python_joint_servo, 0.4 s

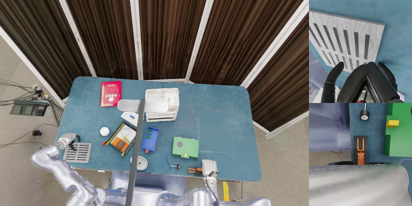R joints -4 -67 -2 -132 -68 76 -56, 201 -324 106, 1 30 -95, 100 -2 0, 28, tips -13 97 113, -32 117 142, -31 74 86, -43 74 67, -58 71 57. L joints -40 -76 42 -56 77 52 -50, 304 495 21, -23 -58 -79, 95 3 -30, 63, tips 25 86 130, 45 135 145, 34 77 77, 47 83 63, 62 81 51. Camera 10 -39 1320, 45 3 -89, 8 -100 1
right.servo_j([-0.064, -1.163, -0.033, -2.297, -1.184, 1.325, -0.981])
right.gripper.move(0.028)
right.move_thumb(-0.013, 0.097, 0.113)
right.move_index(-0.032, 0.117, 0.142)
right.move_middle(-0.031, 0.074, 0.086)
right.move_ring(-0.043, 0.074, 0.067)
right.move_little(-0.058, 0.071, 0.057)
left.servo_j([-0.692, -1.320, 0.729, -0.975, 1.340, 0.901, -0.878])
left.gripper.move(0.063)
left.move_thumb(0.025, 0.086, 0.130)
left.move_index(0.045, 0.135, 0.145)
left.move_middle(0.034, 0.077, 0.077)
left.move_ring(0.047, 0.083, 0.063)
left.move_little(0.062, 0.081, 0.051)

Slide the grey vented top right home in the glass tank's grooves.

right.gripper.move(0.034)
right.move_thumb(-0.013, 0.097, 0.112)
left.servo_j([-0.644, -1.282, 0.724, -1.091, 1.314, 0.961, -0.755])
left.gripper.move(0.060)
